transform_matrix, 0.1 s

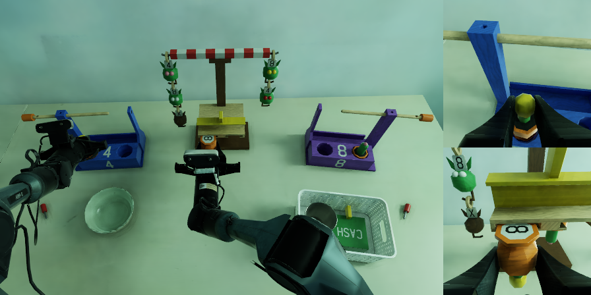R 456 32 120, 99 -1 -16, -1 -100 0, 40. L 490 387 113, 82 14 -56, 18 -98 1, 23. Camera 16 -12 766, 56 1 -83, 0 -100 -2
right matrix: 0.161 -0.007 0.987 0.456 0.001 -1.000 -0.007 0.032 0.987 0.002 -0.161 0.120; gripper: 0.040
left matrix: 0.544 0.181 0.819 0.490 0.111 -0.983 0.143 0.387 0.832 0.013 -0.555 0.113; gripper: 0.023

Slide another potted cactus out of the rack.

right matrix: 0.170 -0.007 0.985 0.424 -0.001 -1.000 -0.007 0.031 0.985 0.001 -0.170 0.117; gripper: 0.030
left matrix: 0.470 0.187 0.863 0.483 0.095 -0.982 0.162 0.386 0.878 0.006 -0.479 0.104; gripper: 0.012
